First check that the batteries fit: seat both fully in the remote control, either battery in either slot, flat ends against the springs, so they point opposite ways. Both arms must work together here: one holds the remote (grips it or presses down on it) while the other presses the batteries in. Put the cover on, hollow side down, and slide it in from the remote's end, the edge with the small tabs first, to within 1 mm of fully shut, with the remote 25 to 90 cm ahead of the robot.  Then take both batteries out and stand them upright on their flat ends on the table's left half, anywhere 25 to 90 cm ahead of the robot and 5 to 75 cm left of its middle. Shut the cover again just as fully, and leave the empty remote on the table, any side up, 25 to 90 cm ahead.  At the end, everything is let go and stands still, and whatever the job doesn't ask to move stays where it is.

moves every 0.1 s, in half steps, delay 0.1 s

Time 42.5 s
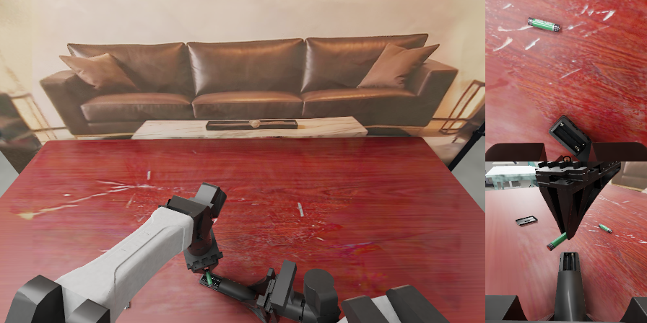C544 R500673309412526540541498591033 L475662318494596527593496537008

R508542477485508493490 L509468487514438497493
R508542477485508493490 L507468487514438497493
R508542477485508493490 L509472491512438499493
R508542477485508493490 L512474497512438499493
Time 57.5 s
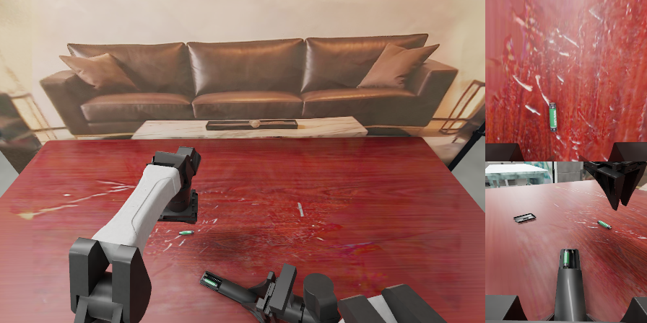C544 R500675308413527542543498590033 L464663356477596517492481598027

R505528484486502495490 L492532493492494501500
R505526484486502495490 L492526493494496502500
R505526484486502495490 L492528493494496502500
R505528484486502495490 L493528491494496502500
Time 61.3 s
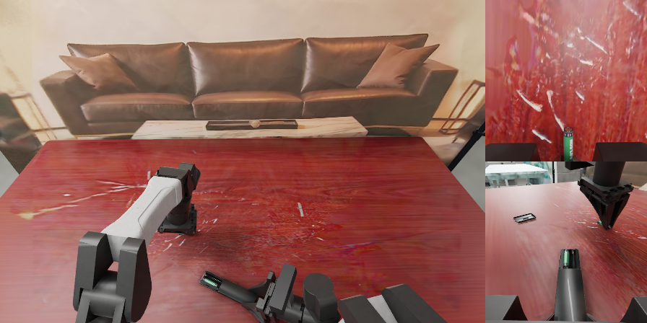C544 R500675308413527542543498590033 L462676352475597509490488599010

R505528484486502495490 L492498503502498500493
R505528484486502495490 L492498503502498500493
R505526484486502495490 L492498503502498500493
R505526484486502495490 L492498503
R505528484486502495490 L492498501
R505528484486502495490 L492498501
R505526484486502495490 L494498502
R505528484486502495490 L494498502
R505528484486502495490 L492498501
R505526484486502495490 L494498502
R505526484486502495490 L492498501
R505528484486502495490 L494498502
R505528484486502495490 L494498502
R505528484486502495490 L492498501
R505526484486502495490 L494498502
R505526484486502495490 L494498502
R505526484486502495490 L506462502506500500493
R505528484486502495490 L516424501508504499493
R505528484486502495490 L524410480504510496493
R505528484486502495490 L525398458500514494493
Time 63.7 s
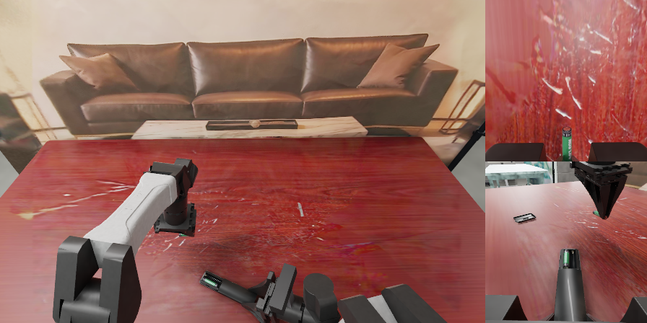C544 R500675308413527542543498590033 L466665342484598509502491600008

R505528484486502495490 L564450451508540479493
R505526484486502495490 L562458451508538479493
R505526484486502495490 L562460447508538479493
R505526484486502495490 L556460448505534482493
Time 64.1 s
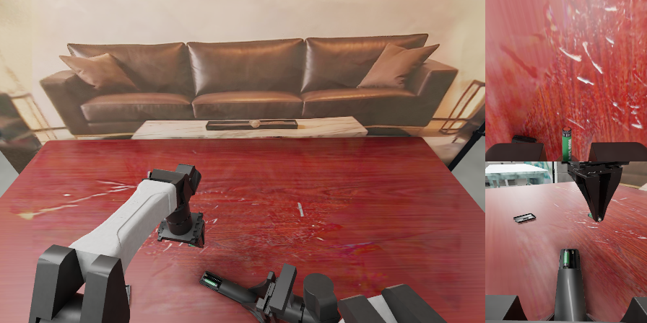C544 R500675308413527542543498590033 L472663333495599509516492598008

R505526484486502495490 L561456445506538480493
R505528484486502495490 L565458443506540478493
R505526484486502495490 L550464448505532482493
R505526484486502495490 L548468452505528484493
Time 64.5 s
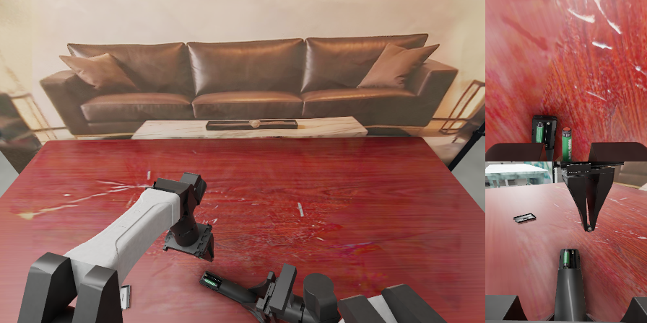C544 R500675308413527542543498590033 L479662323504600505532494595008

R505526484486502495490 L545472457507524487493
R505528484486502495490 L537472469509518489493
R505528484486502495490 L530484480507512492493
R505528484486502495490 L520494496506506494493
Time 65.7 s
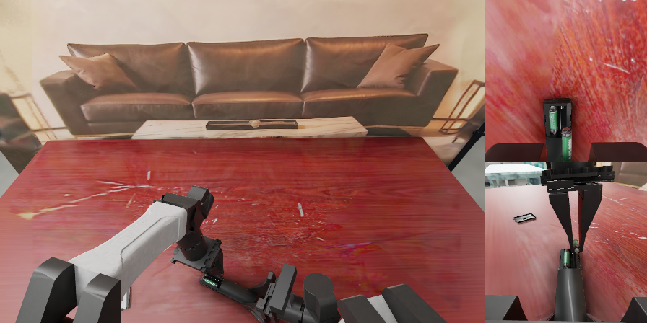C544 R500675308413527542543498590033 L485665316511599503541493591008

R505526484486502495490 L498510500500502500493
R505526484486502495490 L498510500
R505528484486502495490 L498510498
R505528484486502495490 L500508496
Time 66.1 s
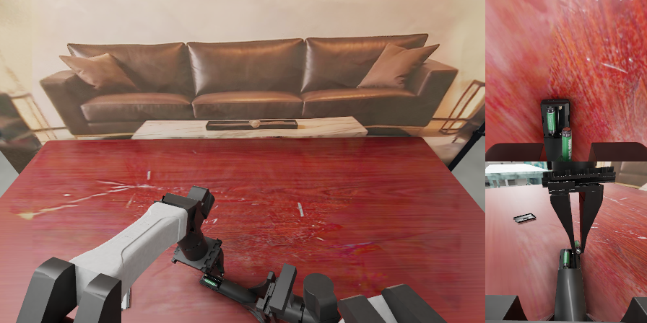C544 R500675308413527542543498590033 L485666317511599504541492591008

R505526484486502495490 L500508496
R505528484486502495490 L500508496
R505528484486502495490 L500508496
R505528484486502495490 L500508496
R505528484486502495490 L500508496
R505528484486502495490 L500508498
R505526484486502495490 L500506498
R505528484486502495490 L500506498
R505528484486502495490 L500506498
R505528484486502495490 L502506498
R505526484486502495490 L500506498
R505526484486502495490 L500506498
R505526484486502495490 L500504498
R505528484486502495490 L502504498
R505528484486502495490 L500506498
R505528484486502495490 L502504498
R505528484486502495490 L500504498
R505526484486502495490 L500512496496500502493
R505528484486502495490 L500520494494500502493
R505528484486502495490 L500524494492500503493
R505528484486502495490 L498524494492500503493
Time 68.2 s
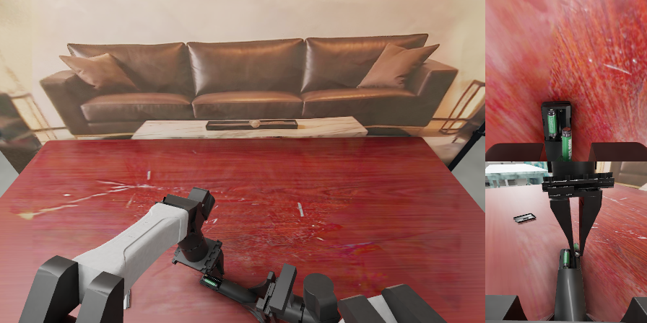C544 R500675308413527542543498590033 L485668316511599502542494591008

R505526484486502495490 L498520494494500502493
R505528484486502495490 L500514496494500502493
R505528484486502495490 L500512496
R505526484486502495490 L498514496494500502493
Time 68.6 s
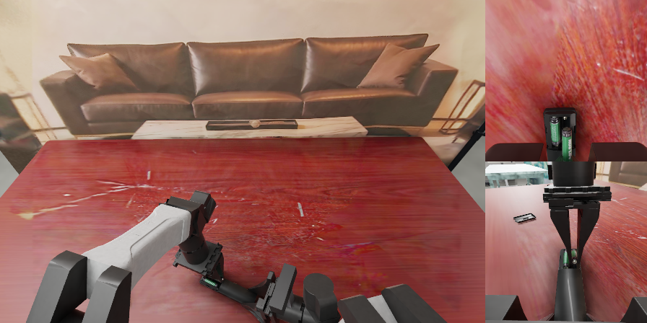C544 R500675308413527542543498590033 L485671315510599499542497591008

R505528484486502495490 L500500500502500504493
R505526484486502495490 L502486506509502509493
R505528484486502495490 L499486508511502511493
R505528484486502495490 L495488512513500513493
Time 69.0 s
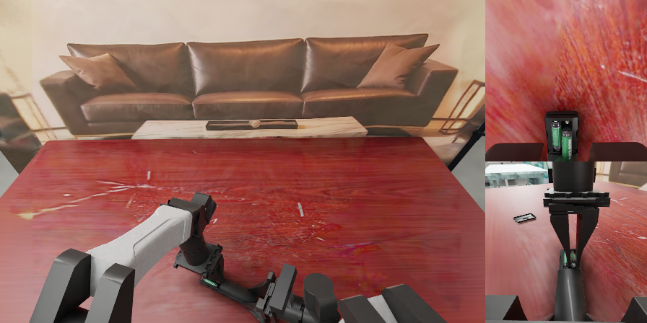C544 R500675308413527542543498590033 L484672315509600498542498591008

R505528484486502495490 L480488521515498515493
R505526484486502495490 L468488528517494517493
R505526484486502495490 L466488527515492515493
R505528484486502495490 L474498520511496513493
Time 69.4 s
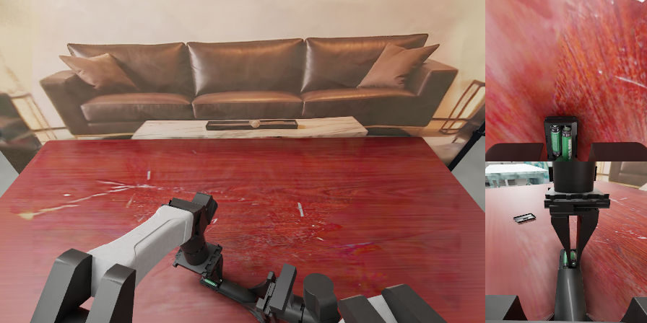C544 R500675308413527542543498590033 L483673316506600500542498591008

R505528484486502495490 L475506516507496513493
R505526484486502495490 L475510516507496513493
R505526484486502495490 L481508513505498510493
R505528484486502495490 L485506509503498508493
R505528484486502495490 L492504505504498506493
R505526484486502495490 L496504504502498504493
R505528484486502495490 L500504500502498502493
R505526484486502495490 L502502498500500500493
R505526484486502495490
R505528484486502495490
R505528484486502495490
R505526484486502495490
R505526484486502495490
R505528484486502495490
R505526484486502495490
R505528484486502495490
R505528484486502495490
R505526484486502495490
R505528484486502495490
R505528484486502495490
R505526484486502495490
R505528484486502495490 L496502502502498504514
R505528484486502495490 L494502504502496504512
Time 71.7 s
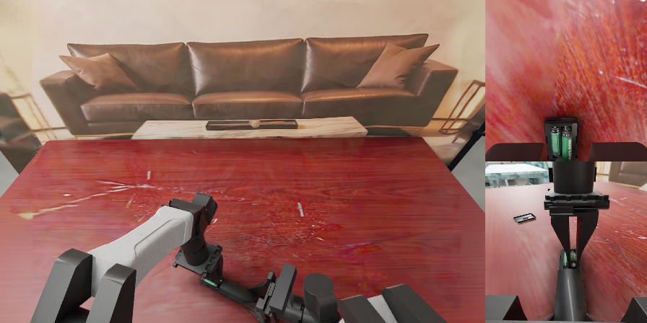C544 R500675308413527542543498590033 L483673316506600500542498591008

R505528484486502495490 L493472508506496504512
R505528484486502495490 L497438514510496501500
R505526484486502495490 L497428514510498501500
R505526484486502495490 L497418514512500501500
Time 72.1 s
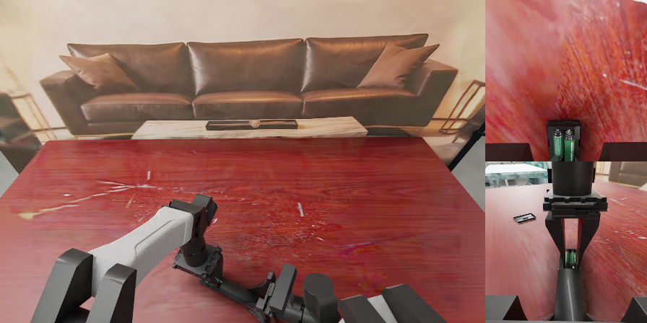C544 R500675308413527542543498590033 L483673315504600499542499591019

R505528484486502495490 L499422514512500499500
R505528484486502495490 L499432510510498499500
R505526484486502495490 L500456504504500498482
R505526484486502495490 L502474498502500498482
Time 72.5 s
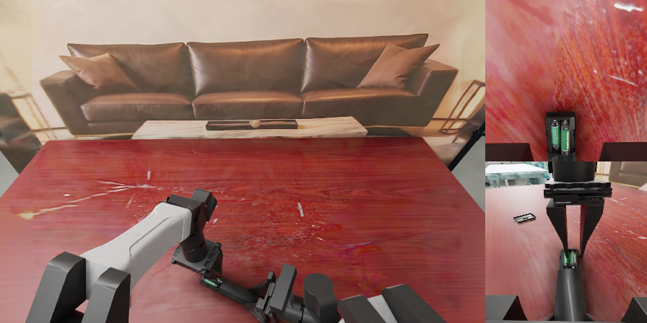C544 R500675308413527542543498590033 L483670316504600501542497591013

R505526484486502495490 L502482498500500498494
R505528484486502495490 L504488496
R505528484486502495490 L502494498
R505526484486502495490 L502498498
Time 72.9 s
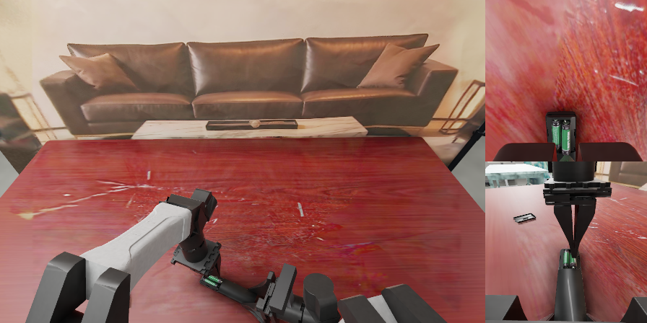C544 R500675308413527542543498590033 L482670316504600501542497591000

R505526484486502495490 L502500500500500498500
R505528484486502495490 L502502504
R505526484486502495490 L502504504
R505528484486502495490 L504508504
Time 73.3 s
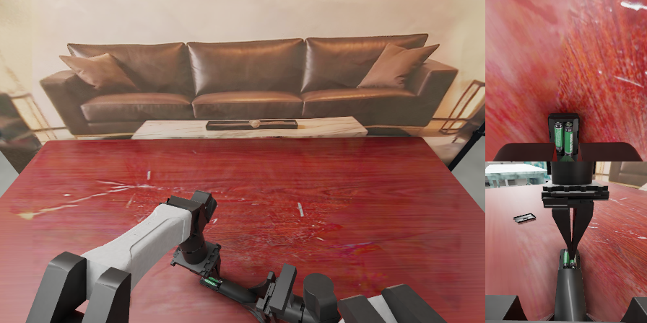C544 R500675308413527542543498590033 L482671316504600500542498591000

R505528484486502495490 L504506502
R505526484486502495490 L504502504
R505526484486502495490 L504502502
R505528484486502495490
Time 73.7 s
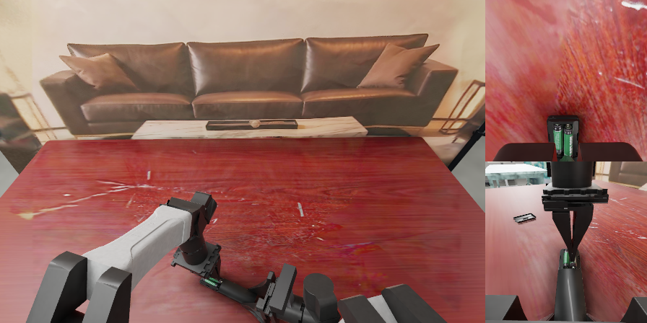C544 R500675308413527542543498590033 L482671316504600501542497591000

R505528484486502495490
R505526484486502495490
R505528484486502495490
R505528484486502495490
R505526484486502495490
R505526484486502495490
R505528484486502495490
R505528484486502495490
R505528484486502495490 L502496502
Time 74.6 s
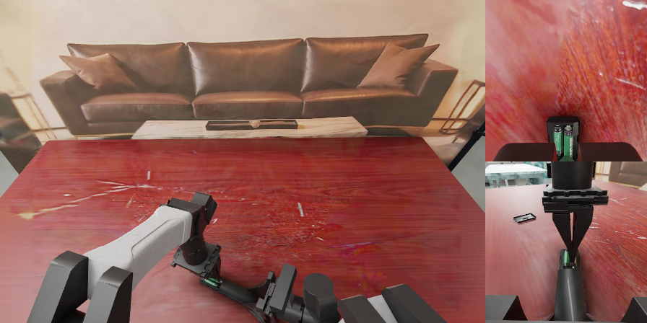C544 R500675308413527542543498590033 L482672316504600501542498591000

R505526484486502495490 L502496502
R505526484486502495490 L504472506502500498500
R505528484486502495490 L507448511506500496500
R505528484486502495490 L500478506502500502500
R505528484486502495490 L490514495497500508500
R505526484486502495490 L487522489495500508500
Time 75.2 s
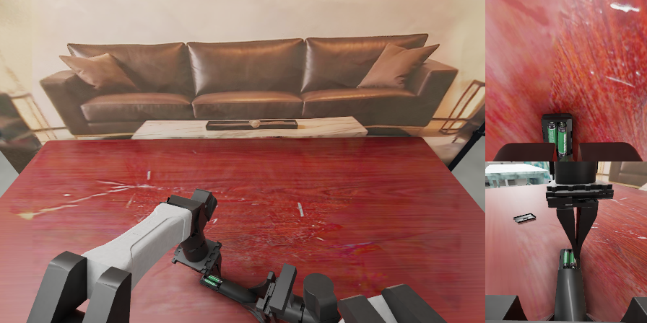C544 R500675308413527542543498590033 L483670317504600502542496591000

R505526484486502495490 L483530487493500510500
R505528484486502495490 L483532487493500510500
R505528484486502495490 L481532492497500512500
R505526484486502495490 L476534494497500512500
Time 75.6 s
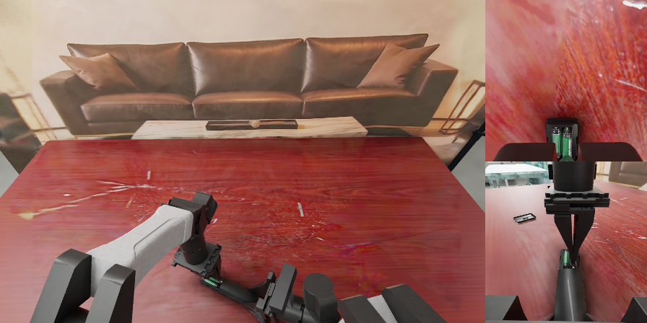C544 R500675308413527542543498590033 L482672316504600500542499591000

R505526484486502495490 L466536501499498516500
R505528484486502495490 L455538507500498520500
R505528484486502495490 L445540512504496524500
R505526484486502495490 L434542519506494527500
R505526484486502495490 L436542519506494527500
R505528484486502495490 L447532514502494522500
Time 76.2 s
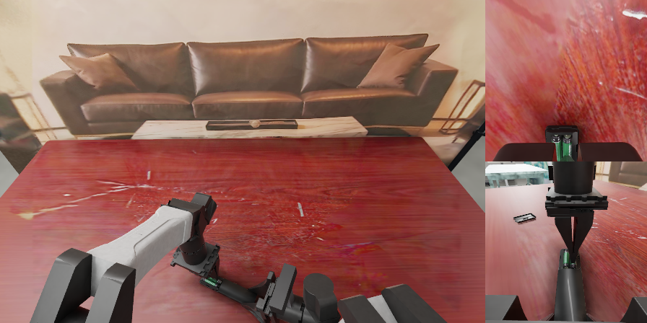C544 R500675308413527542543498590033 L481674317502600501541498591000

R505528484486502495490 L481498509505500510500
R505528484486502495490 L512466503506504498500
R505526484486502495490 L520452502506506494500
R505526484486502495490 L524440498505506490500
R505526484486502495490 L512426501507504492500
R505526484486502495490 L500414498507502492500
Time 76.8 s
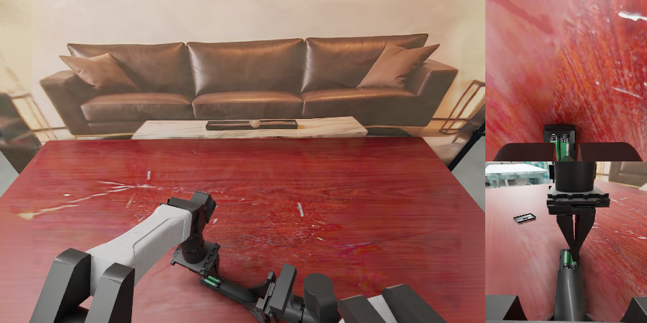C544 R500675308413527542543498590033 L481673318503600501541498591000

R505528484486502495490 L471412490504514494540
R505528484486502495490 L445408486505528492540
R505526484486502495490 L421426482499538492540
R505526484486502495490 L408446477495546492527
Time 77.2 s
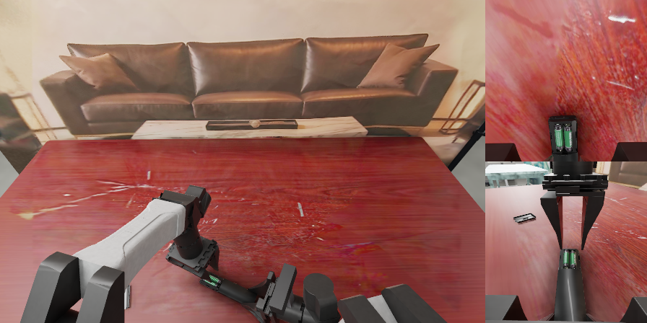C544 R500675308413527542543498590033 L478667317505600500547497588038

R505526484486502495490 L428460474494542494509
R505528484486502495490 L432464469494546494505
R505528484486502495490 L430464470494548494500
R505528484486502495490 L436464475494544494500
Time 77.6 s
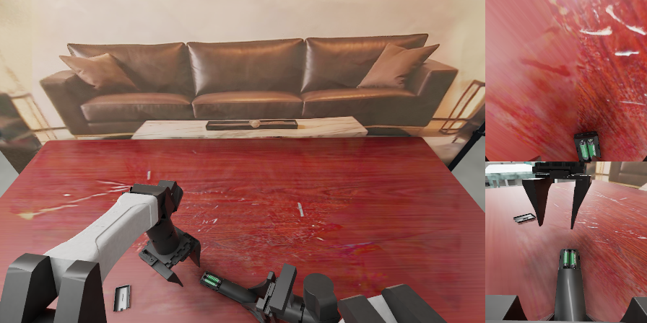C544 R500675308413527542543498590033 L464664315507600496561498579056

R505526484486502495490 L423468478494544496500
R505526484486502495490 L418476474490546497500
R505526484486502495490 L420484470488544497500
R505528484486502495490 L414488467486546499500
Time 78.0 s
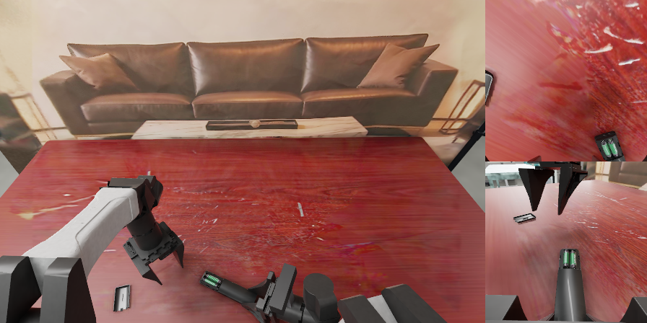C544 R500675308413527542543498590033 L451662315509599494576497564056

R505528484486502495490 L408488465486548499500
R505528484486502495490 L418486470488546499500
R505526484486502495490 L412486469488546501500
R505528484486502495490 L408488469488550501500
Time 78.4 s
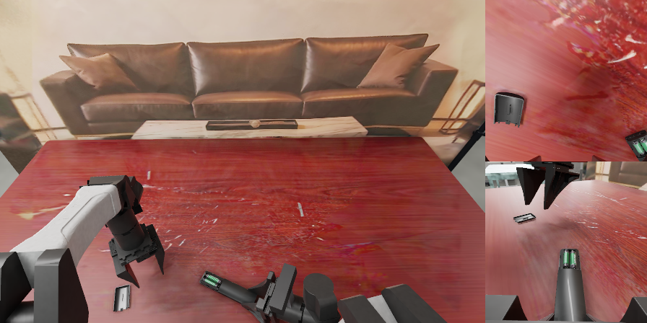C544 R500675308413527542543498590033 L440662312510599488586497551056

R505528484486502495490 L420488472488544501500
R505526484486502495490 L420490472488538503500
R505526484486502495490 L428492472490532503500
R505528484486502495490 L440490477492526503500
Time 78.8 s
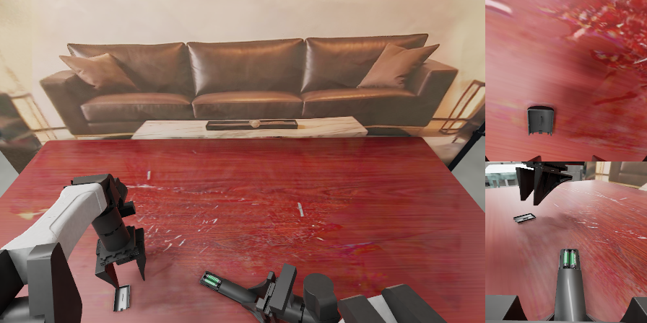C544 R500675308413527542543498590033 L429663311508598483593498535056

R505528484486502495490 L455502480492518503500
R505526484486502495490 L469512486492512503500
R505528484486502495490 L479518488494510504500
R505528484486502495490 L481518488496506504500
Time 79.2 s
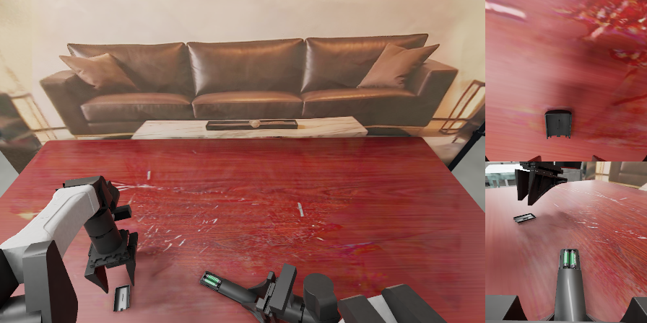C544 R500675308413527542543498590033 L424664309508598480596498529056

R505528484486502495490 L483514491498504504500
R505526484486502495490 L483514493498504504500
R505526484486502495490 L484516495498504506500
R505528484486502495490 L484520495496502506500
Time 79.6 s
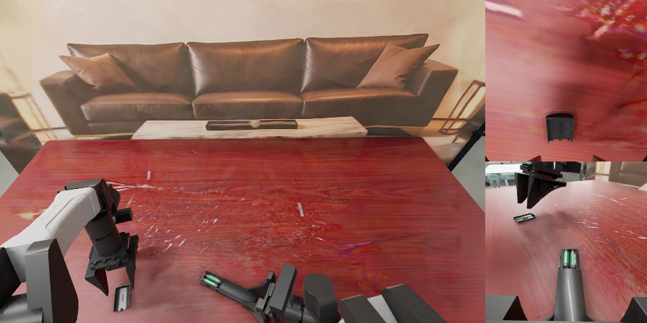C544 R500675308413527542543498590033 L423666309508598480596498527056

R505528484486502495490 L487520493496502504500
R505526484486502495490 L490516493
R505528484486502495490 L492508493498502500500
R505528484486502495490 L492504495
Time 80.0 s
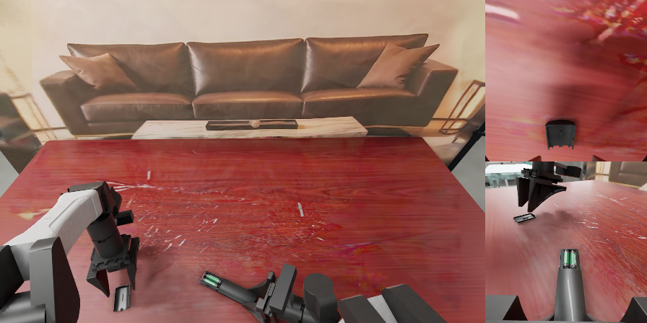C544 R500675308413527542543498590033 L423668308508597479596499527056

R505528484486502495490 L492504495
R505526484486502495490 L492504495
R505526484486502495490 L490502495
R505528484486502495490 L490502495
R505528484486502495490 L490502495
R505528484486502495490 L490502495
R505528484486502495490 L490502495
R505526484486502495490 L490502495
R505526484486502495490 L492502495
R505528484486502495490 L494502496
R505528484486502495490 L498502496
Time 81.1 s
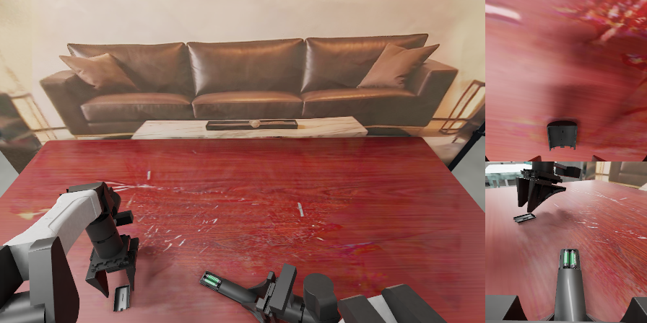C544 R500675308413527542543498590033 L422669308508597478596498527056

R505528484486502495490
R505526484486502495490
R505526484486502495490
R505528484486502495490
R505528484486502495490
R505526484486502495490
R505526484486502495490
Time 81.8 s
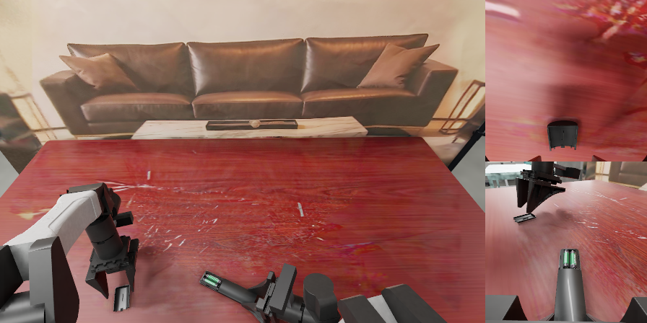C544 R500675308413527542543498590033 L422669308508597478596498527056

R505528484486502495490
R505528484486502495490 L491498507500502504500
R505528484486502495490 L485498515498504506500
R505528484486502495490 L482502521
R505526484486502495490 L484504523
R505528484486502495490 L489512511
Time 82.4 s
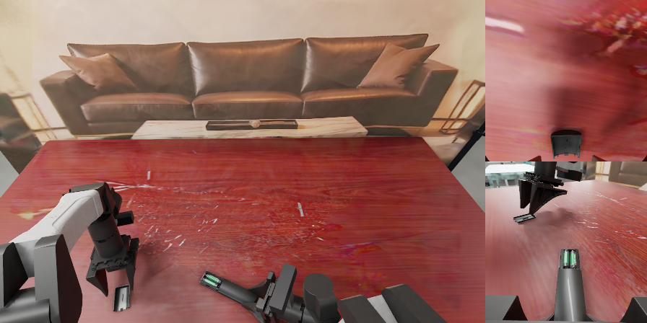C544 R500675308413527542543498590033 L420671310505597477597501525056

R505528484486502495490 L494520502
R505526484486502495490 L496514502
R505526484486502495490 L500516504500500498500
R505528484486502495490 L504518504500500496500
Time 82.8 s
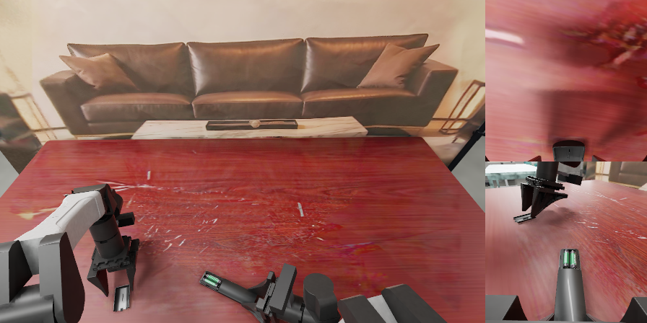C544 R500675308413527542543498590033 L420674311505597477597501525056

R505528484486502495490 L504522502
R505528484486502495490 L504522502
R505526484486502495490 L504520504
R505526484486502495490 L503520510
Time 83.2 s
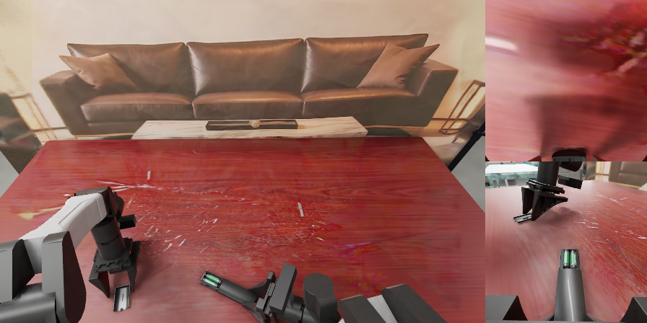C544 R500675308413527542543498590033 L420676310505597476597501524056

R505528484486502495490 L503518508
R505528484486502495490 L503518508
R505528484486502495490 L504518506
R505526484486502495490 L504508504
R505528484486502495490 L504500500
R505528484486502495490 L504502500498498496468
R505528484486502495490 L504502502498498496468
R505526484486502495490 L504502504500498498481
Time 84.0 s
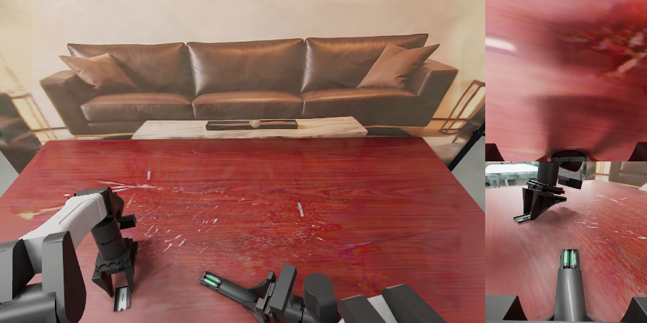C544 R500675308413527542543498590033 L420676310506597476597500524038

R505526484486502495490 L502502504500498498493
R505526484486502495490 L504502504500498498493
R505528484486502495490 L504502504500498498493
R505528484486502495490 L504502504
R505526484486502495490 L502502504
R505526484486502495490 L502502504
R505528484486502495490 L502502504
R505528484486502495490 L504502504
R505526484486502495490 L504502504
R505526484486502495490 L502502504
R505528484486502495490 L502502504
R505528484486502495490 L502502504
R505526484486502495490 L502502504
R505526484486502495490 L502502504
R505526484486502495490 L502502504
R505526484486502495490 L502502504
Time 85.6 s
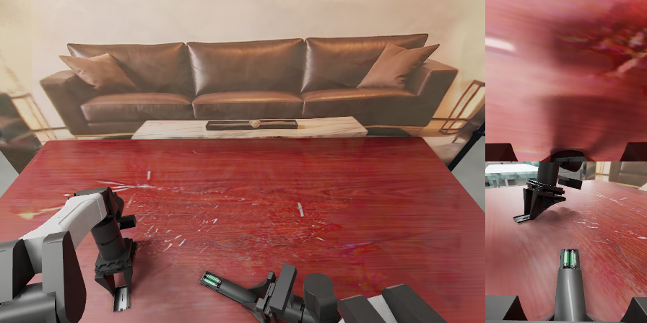C544 R500675308413527542543498590033 L420676310506597476597500525032

R505528484486502495490
R505526484486502495490
R505526484486502495490
R505528484486502495490
